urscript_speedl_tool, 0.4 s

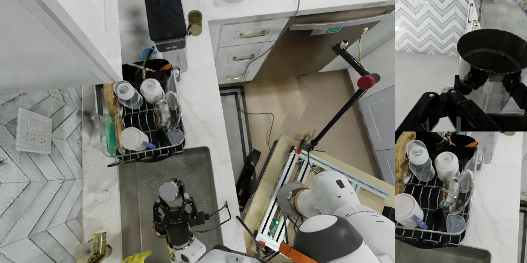R -80 606 -56, -14 -38 92, -99 6 -13, 63. Camera 1070, 0 98 21, 100 0 0

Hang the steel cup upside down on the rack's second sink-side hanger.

speedl(in_tool([0.044, 0.024, 0.086, -0.01, -0.34, 0.01]), a=5)
rq_move(189)
